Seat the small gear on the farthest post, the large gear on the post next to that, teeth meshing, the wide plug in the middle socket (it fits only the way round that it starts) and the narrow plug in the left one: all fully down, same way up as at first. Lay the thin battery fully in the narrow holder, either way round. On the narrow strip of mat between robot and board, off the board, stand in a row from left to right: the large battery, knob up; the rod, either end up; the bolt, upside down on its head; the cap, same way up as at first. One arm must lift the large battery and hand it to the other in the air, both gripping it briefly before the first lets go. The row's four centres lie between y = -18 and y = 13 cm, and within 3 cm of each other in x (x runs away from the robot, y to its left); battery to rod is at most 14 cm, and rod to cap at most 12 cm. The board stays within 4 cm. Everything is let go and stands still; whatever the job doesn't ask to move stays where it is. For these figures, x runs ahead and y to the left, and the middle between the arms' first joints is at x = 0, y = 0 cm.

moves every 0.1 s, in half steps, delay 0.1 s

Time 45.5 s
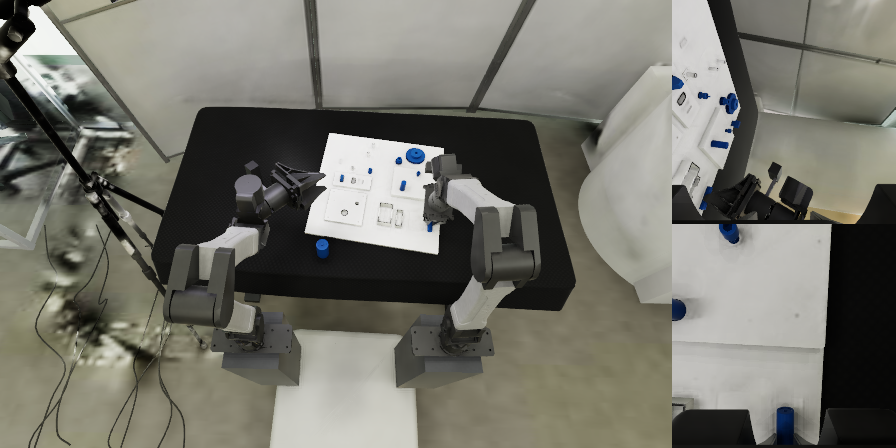C562 R565734376505595532599499486012 L490688382572512569502401516044

R500500500500500500489
R500500500500500500489
R500500500500500500489
R500494500
R500490500
R496474501
R492458499
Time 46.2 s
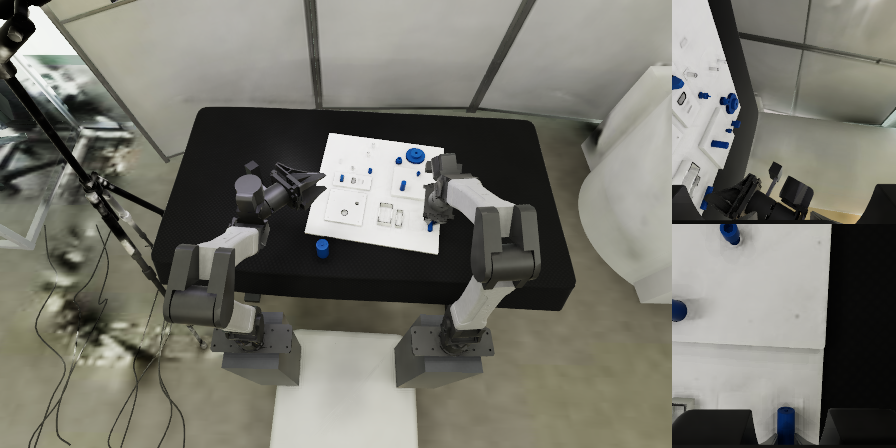C562 R565733376505595532599499486012 L490688382572512569502401516044

R477444499493500500490
R466434497485502503490
R439444497469506505490
R422468487453510507490
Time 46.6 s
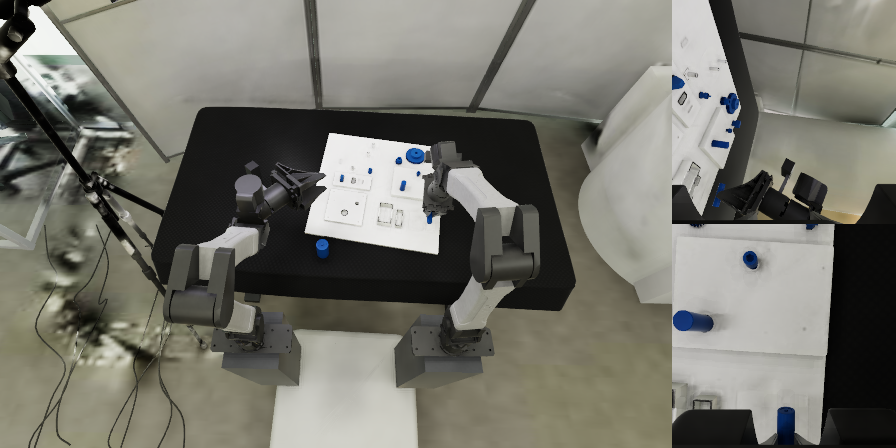C562 R561723381504595530599500487012 L490688382572512569502401516044

R412504474444512508490
R414520459443512507490
R431524456456512504490
R445520465472512503490
